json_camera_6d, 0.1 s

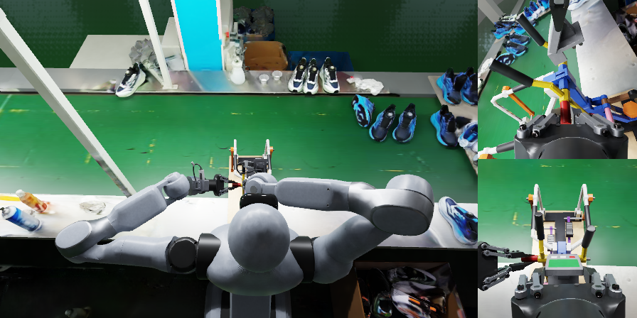R 66 99 1071, 1 4 100, 100 -2 -1, 58. L -9 116 1189, 77 6 64, -1 100 -8, 16. Camera 1330, -1 -54 -84
{"right": {"position": [0.066, 0.099, 1.071], "rotation": [-0.016, -0.999, 0.038, 1.000, -0.017, -0.010], "gripper": 0.058}, "left": {"position": [-0.009, 0.116, 1.189], "rotation": [0.642, -0.056, -0.765, -0.008, 0.997, -0.079], "gripper": 0.016}}

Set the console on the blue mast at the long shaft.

{"right": {"position": [0.066, 0.088, 1.093], "rotation": [-0.013, -0.999, 0.048, 1.000, -0.014, -0.011], "gripper": 0.017}, "left": {"position": [-0.009, 0.116, 1.189], "rotation": [0.641, -0.055, -0.765, -0.009, 0.997, -0.079], "gripper": 0.000}}
